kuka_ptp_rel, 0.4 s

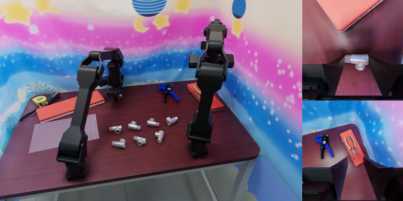R joints -28 75 70 -57 0 -8, 278 -377 201, 42 -23 -88, -36 -93 7, 37. L joints -23 141 121 -71 0 -99, 433 43 15, -2 1 -100, 97 -25 -3, 50. Camera -549 80 676, 80 -18 -58, -22 -98 0

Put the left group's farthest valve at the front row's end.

R: GRIP(38.4)
L: PTP_REL {A1 0.00, A2 -0.24, A3 3.36, A4 -3.69, A5 0.00, A6 0.00}
L: GRIP(9.5)
